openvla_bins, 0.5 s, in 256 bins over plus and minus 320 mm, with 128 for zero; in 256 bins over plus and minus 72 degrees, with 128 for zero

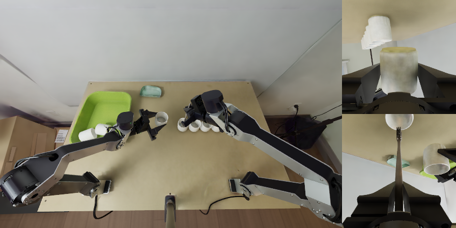R 69 -24 561, -51 -22 83, -76 58 -31, 9. L -48 29 629, 83 -26 49, -44 -84 30, 61. Camera 702, 1 -46 -89

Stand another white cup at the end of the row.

128 128 128 128 128 128 0 144 136 153 126 144 127 58
